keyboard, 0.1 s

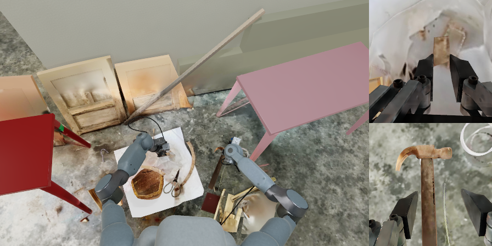R 304 1386 461, 11 96 27, 92 0 -39, 51. L -101 1472 494, 36 93 6, 20 -2 -98, 17. Camera 1544, 1 90 44, 100 -2 0

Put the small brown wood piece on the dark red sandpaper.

L> d7 r12 s4 q1 l1 x14
